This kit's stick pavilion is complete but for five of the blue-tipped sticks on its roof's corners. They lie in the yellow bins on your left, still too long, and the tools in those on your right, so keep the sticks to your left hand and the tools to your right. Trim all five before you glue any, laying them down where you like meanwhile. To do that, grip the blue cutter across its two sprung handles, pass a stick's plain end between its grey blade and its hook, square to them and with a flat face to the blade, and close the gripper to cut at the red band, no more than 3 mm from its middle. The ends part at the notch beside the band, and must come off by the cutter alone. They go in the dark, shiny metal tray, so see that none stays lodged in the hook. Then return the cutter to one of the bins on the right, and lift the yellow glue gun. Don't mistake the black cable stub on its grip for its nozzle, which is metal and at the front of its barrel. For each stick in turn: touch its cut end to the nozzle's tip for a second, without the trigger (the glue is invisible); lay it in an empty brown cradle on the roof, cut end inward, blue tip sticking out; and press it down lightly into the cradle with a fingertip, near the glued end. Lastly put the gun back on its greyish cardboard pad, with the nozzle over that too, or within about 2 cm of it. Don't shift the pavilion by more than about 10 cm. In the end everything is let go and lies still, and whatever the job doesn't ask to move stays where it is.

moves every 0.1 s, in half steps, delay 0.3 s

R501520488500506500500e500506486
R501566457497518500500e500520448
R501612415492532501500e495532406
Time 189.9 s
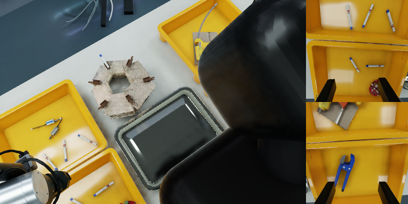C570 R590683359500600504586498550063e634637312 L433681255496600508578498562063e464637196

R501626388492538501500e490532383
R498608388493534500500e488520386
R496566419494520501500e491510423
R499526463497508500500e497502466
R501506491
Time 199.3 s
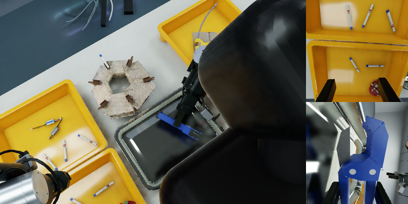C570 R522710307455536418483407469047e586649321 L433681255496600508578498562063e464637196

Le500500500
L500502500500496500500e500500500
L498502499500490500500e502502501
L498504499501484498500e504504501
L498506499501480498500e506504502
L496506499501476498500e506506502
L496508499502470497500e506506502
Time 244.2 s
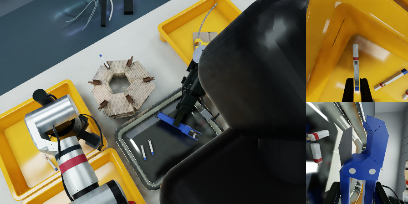C570 R521710307455536418483407469045e585648321 L436714299500600500456500410006e470647244

L499498502500506500495e498500499
L498496503500514503495e498500496
L498492503502520504495e499500494
L497490505502524504495e497500493
L498490503501530506495e496500492
L499486504500536507495e497500490
L502486504500542507495e495500489
L503484507501546508495e496500488
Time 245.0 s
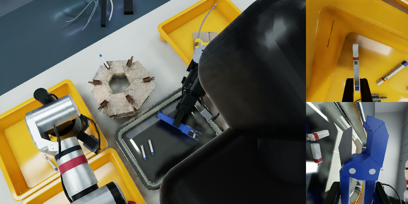C570 R521710307455536418483407469045e585648321 L435713300497600501441499419006e469647243

L504484505500550510495e495500487
L508484506499554509495e495500487
L511484505499556509495e495500487
L513482506497560510495e496500485
L517484504495562511495e494500484
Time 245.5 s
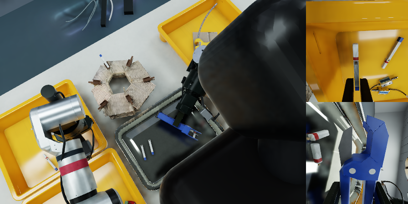C570 R521710307455536418483407469045e585648321 L436708302491599504413494451006e468647240

L519484504496564509495e494500484
L523484502496568509495e494500481
L527486500495568511495e494498481
L530486499495568511495e494498481
L533488499493570510495e495498482
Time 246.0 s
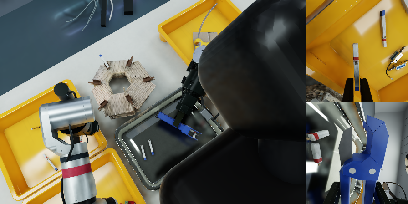C570 R521710307455536418483407469045e585648321 L441704303485599508401485507006e467647236

L535488495492570511495e494498484
L539490493492570511495e495498482
L540492492491570509495e495498482
L541492490491568509495e494498484
L542492488491566509495e493496483
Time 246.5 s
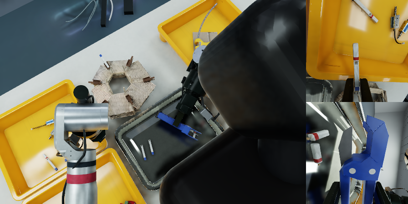C570 R521710307455536418483407469045e585648321 L449701303482598513429478567006e465647231

L544492487493566507495e495496482
L542494486493564507495e495498482
L542494483493560507495e497498483
L542494483494556505495e496498485
L539496483494552505495e496496485
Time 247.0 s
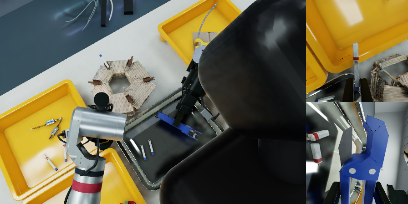C570 R521710307455536418483407469045e585648321 L461698301484597517485481597006e464646227

L536496484495548504495e498496486
L534496483495544504495e498498486
L529496484497540505495e496496488
L525496486498536503495e498498489
L521498488499530502495e499498492
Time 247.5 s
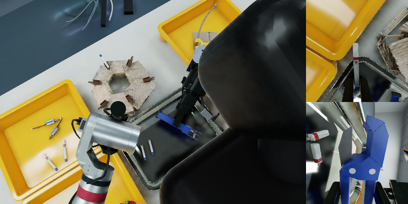C570 R521710307455536418483407469045e585648321 L471697296488598518534487593006e463645223

L519498491499522502495e499498494
L513498492499516502495e498498499
L508498496499510502495e498500499
Le500500500
hold
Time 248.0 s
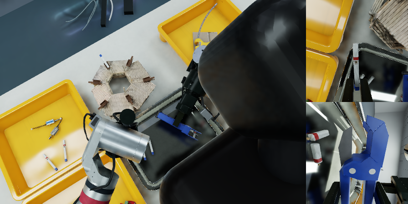C570 R521710307455536418483407469045e585648321 L477696293491598519558490581006e463645221

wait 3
L502502501e502502501
L510508500500510500495e506504499
L522516496498520499495e511506495
L533526491497528500495e516510492
L541532490497536500495e521512491
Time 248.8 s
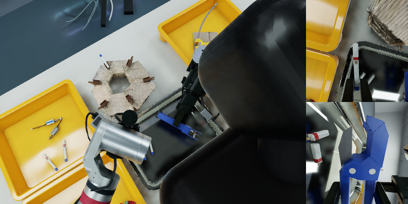C570 R521710307455536418483407469045e585648321 L478697293491598519562491578006e463645221

L552534488497544500495e525514488
L559536486499548502495e528514485
L568538484500552500495e532514483
L573538483502556501495e534514483
L576534483502556501495e534514483
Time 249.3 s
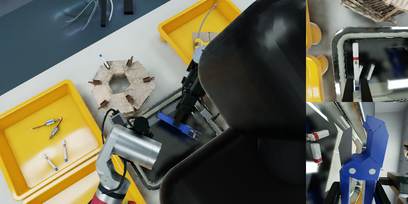C570 R521710307455536418483407469045e585648321 L488703291496598520585492553006e468648218

L579530482504556501495e536512484
L579526482506556502495e535510481
L577522481506554502495e534510483
L573518483507550500495e533508484
L568514484507544500495e529506486
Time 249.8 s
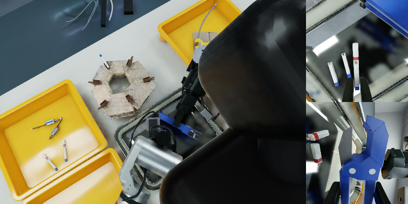C570 R521710307455536418483407469045e585648321 L507711288506597523600494502006e476651214

L559510486507538500495e525504488
L550508489507532500495e521504491
L537506489504522501495e516502492
L522504493502512501495e511502495
L508502496e504500498
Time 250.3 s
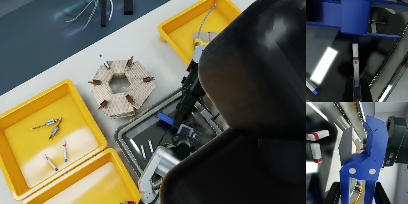C570 R521710307455536418483407469045e585648321 L524714284515595526591497460006e483653211

L502502497
hold
hold
hold
hold
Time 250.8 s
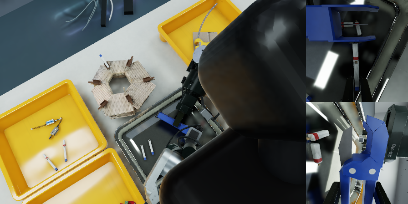C570 R521710307455536418483407469045e585648321 L528715283516595527588498452006e486653211

hold
hold
hold
L507496517e506506519
L526486553500502500495e523516558
L533478565e528518568
L519484538e517508539
L504496508
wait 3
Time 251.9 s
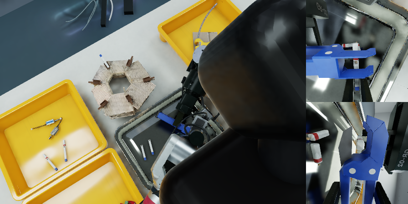C570 R521710307455536418483407469045e585648321 L533712292517595527587498452006e489655219

L500498503
L502498504
L502498504
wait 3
R500500500500500500460
R500500500500500500460
R500500500500500500468
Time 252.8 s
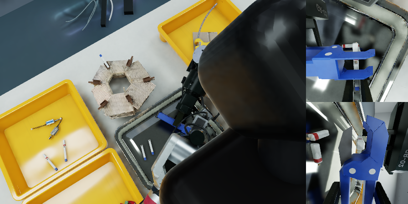C570 R521710307455536418483407469045e585648321 L533712292517595526587498452006e489656220

R502502501501500498473
R502502501501500498473
R502500501500500500473
R503502500500500500516
R503502500500500500516
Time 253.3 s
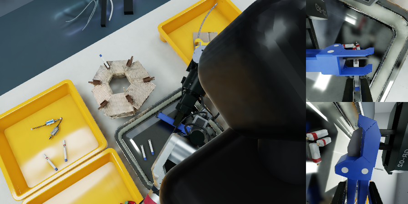C570 R521709307455536418483407469028e585648321 L533712292517595526587498451006e489656220

R503500500500500500513
hold
hold
hold
hold
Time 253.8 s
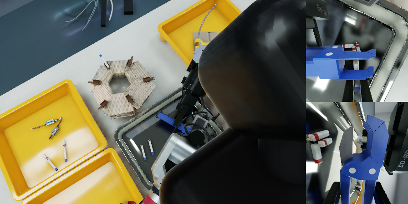C570 R522710307455536418483407469045e585648321 L533712292517595526587498451006e489655219

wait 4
L490502486e492498487
L476508458e480490456
L472510446e479486446
L486506468e491492471
L497502490
hold
hold
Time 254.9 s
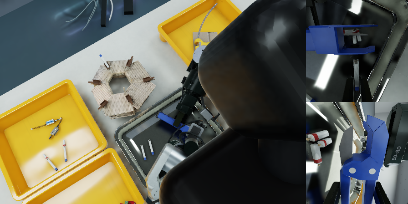C570 R522709307455536418483407469045e585648321 L529713286517595526587498451006e486654213

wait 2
L497502498497498500495e498500503
L492504494493490500495e495500507
L483508490488480499495e491500509
L473510483484470501495e486498510
L465510480482464502495e484498513
L463510476479460502495e482498515
